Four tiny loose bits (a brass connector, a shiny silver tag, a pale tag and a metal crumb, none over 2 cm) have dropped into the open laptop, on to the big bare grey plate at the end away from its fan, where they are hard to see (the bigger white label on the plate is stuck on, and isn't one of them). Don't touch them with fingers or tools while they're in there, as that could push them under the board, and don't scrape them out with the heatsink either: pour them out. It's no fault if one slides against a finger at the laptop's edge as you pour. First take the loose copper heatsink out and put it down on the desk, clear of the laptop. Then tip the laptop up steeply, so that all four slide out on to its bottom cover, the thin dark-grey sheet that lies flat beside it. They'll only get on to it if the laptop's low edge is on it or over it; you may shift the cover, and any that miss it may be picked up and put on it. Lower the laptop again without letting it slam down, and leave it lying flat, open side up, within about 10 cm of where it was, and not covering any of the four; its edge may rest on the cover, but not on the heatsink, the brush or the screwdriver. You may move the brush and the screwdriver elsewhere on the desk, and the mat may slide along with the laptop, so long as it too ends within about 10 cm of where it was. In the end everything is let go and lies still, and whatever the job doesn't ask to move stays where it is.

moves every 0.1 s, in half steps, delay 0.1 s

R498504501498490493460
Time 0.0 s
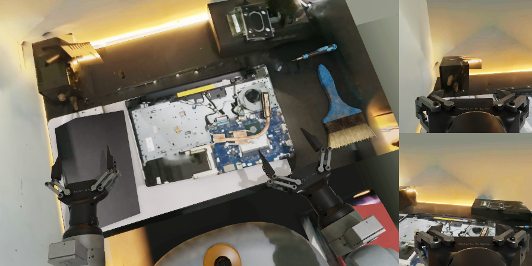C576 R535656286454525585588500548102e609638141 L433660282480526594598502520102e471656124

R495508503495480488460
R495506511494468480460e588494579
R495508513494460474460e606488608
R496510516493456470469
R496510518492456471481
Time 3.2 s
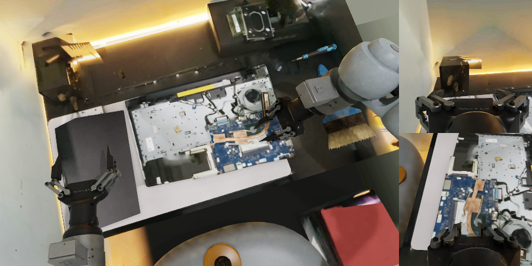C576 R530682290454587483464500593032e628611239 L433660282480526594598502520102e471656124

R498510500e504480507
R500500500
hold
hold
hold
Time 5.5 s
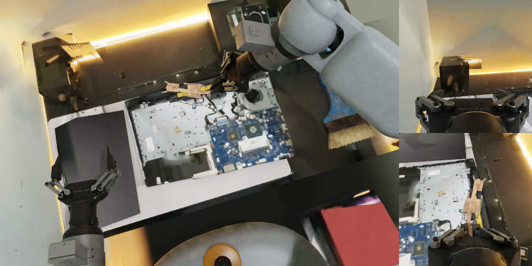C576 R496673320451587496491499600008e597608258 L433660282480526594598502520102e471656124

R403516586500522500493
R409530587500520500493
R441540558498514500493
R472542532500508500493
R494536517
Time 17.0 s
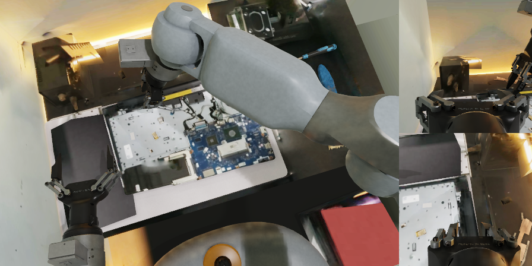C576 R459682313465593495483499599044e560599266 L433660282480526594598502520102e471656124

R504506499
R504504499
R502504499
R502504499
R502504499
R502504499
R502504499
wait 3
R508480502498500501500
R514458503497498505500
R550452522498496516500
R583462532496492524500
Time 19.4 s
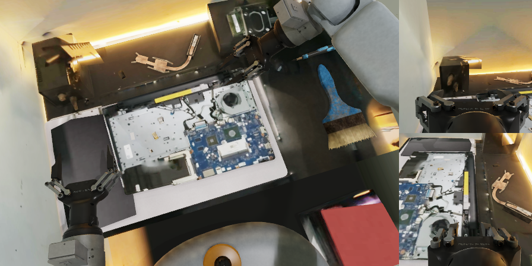C576 R510680328434571478468500595044e590603264 L433660282480526594598502520102e471656124

R496496501
R494494501
R494494501
R494494501
R496494501
R496494501
R498496501
hold
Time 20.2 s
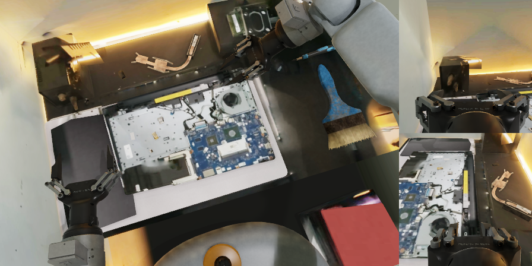C576 R509679328433571477468500595044e590603264 L433660282480526594598502520102e472654121

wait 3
L503502488e505496487
L515508456e516484452
L526510416500498498500e532464411
L534508385499498496500e541442380
L537498371e546422369
L539484372499498496500e545408371
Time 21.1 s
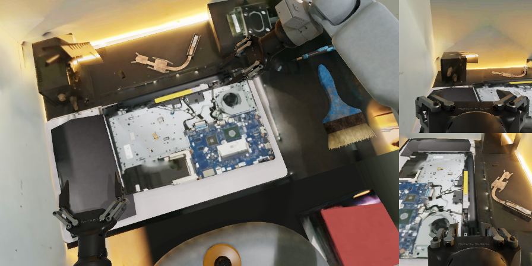C576 R509679328433571478468499595044e590603264 L439661261480526594598501521102e478645104

L538476386e542402387
L528472410e531414415
L515480444e519442447
L506492477e507474479
L499498494
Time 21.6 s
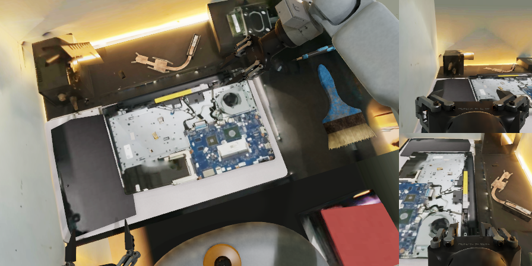C576 R509679328433571478468499595044e590603264 L446656243480527594598499521102e484629084

L498498500
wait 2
R500506502
R501512504
R499514504
R500514500
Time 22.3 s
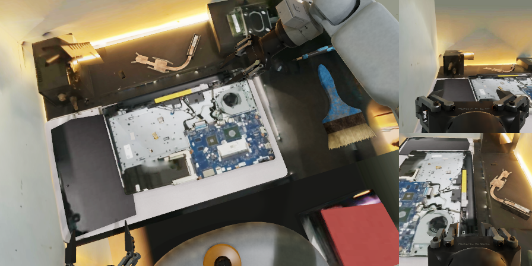C576 R510681329433571478468499595044e588603264 L446656243480527594598499521102e485628084

R500512498
R501512496
R499512494
R499514494
R499514494
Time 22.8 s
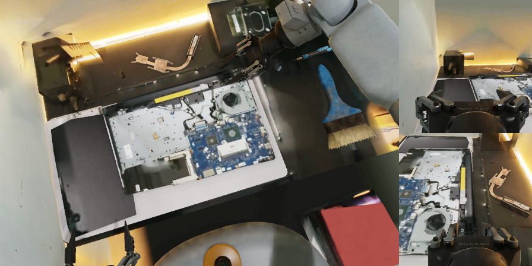C576 R510682329433571478468499595044e586604264 L445656242480527594598499521102e485628084

R499514494e498494501
R499514494e500494502
R505516497
R500500500500500500500
hold
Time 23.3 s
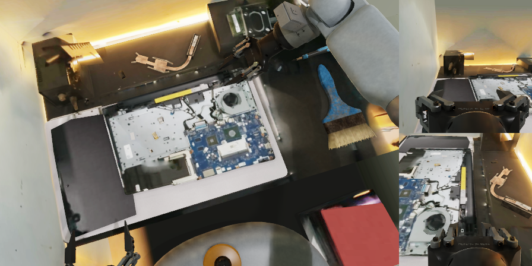C576 R509683329432570478468499595045e585603265 L445656242480527594598499521102e485628084

hold
R499502498
R497502497
R499502498500498500460
R499502498500498500460
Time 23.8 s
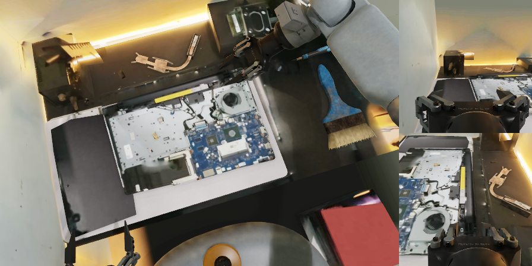C576 R509683329432570478468499595040e585603265 L445656243480527594598499521102e485628084

R498502501500500500467
R498502501500500500467
R498496500500502500467
R498490500
R498482500
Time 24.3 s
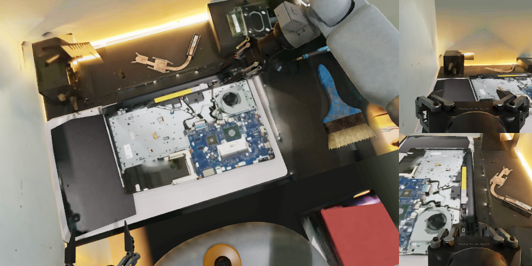C576 R509683329432570478468499595035e585603265 L445656243480527594598499521102e485628084

R496474501
R493464502502498499490
R489458504503498497490
R489458504505498497490
R489462502505498497490e519468507
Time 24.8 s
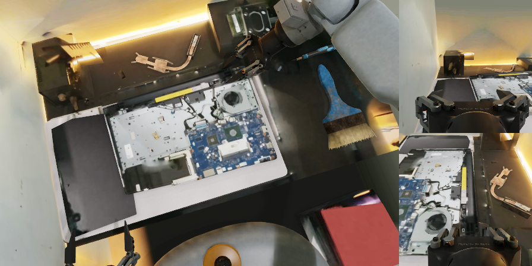C576 R510679329435573479468500595035e590600265 L445656243480527594598499521102e485628084

R489470502e511474507
R489478504
R491484502
R491484502
R491484502
R491484502
R491484502
R491486502
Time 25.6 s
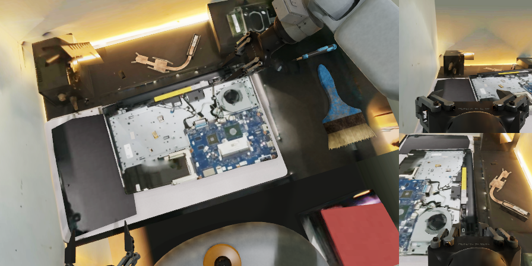C576 R510677329436574479468499595035e592598265 L445656243480527594598499521102e485628084

R494490501
R494494501
R496496499
R496496499
R494484499501500496490
R492472498504500491490
R487456501508498485490
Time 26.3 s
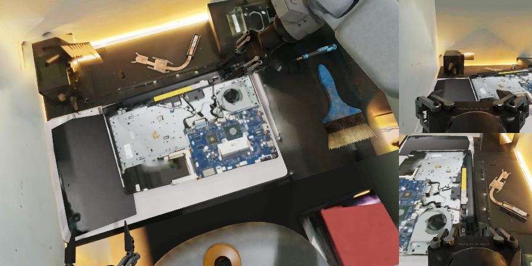C576 R509675329438576479468500595035e593596266 L445656243480527594598499521102e485628084

R486452499509498481490
R482440498511498480490
R481434495511498478490
R475426494512498476490
R471422493512498476490
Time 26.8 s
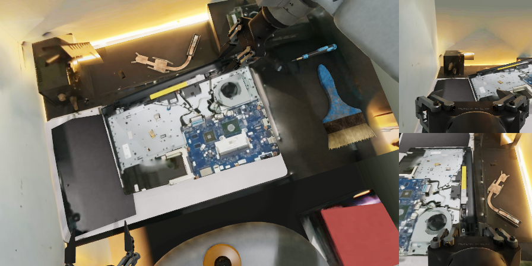C576 R507662328453587485468499595035e594585268 L445656243480527594598499521102e485628084

R463418491512498474490
R459418490513498472490e451416515
R453418489513496472490e438410512
R457420490513498472490
R456426487511498472490
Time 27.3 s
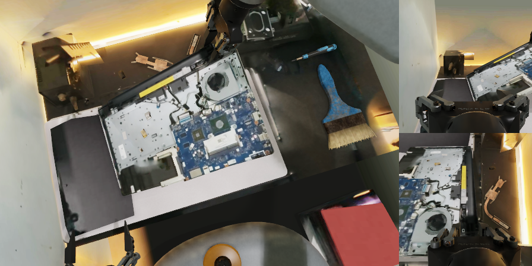C576 R497642324478597494467498594035e582565270 L445656243480527594598499521102e485628084

R456434487510498474490
R455440489510498476490e411420487
R459446490510500476490e409422478
R468454496511502478490
R471460499510502482490
